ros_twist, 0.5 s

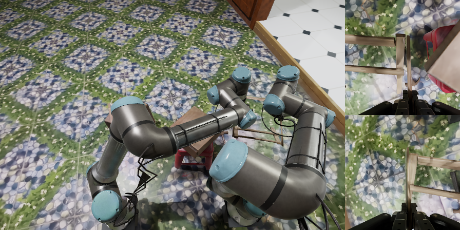R 376 -527 518, -6 -31 -95, 16 93 -32, 9. L 441 -320 473, 3 -16 -99, 23 96 -15, 8. Camera -127 20 1312, 57 0 -82, -3 -100 -2

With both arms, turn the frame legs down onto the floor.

right_twist: {linear: {x: 0.014, y: -0.031, z: -0.050}, angular: {x: 0.04, y: 0.16, z: 0.10}}
right_gripper: {position: 0.000}
left_twist: {linear: {x: -0.012, y: -0.025, z: -0.049}, angular: {x: 0.04, y: 0.16, z: 0.09}}
left_gripper: {position: 0.000}
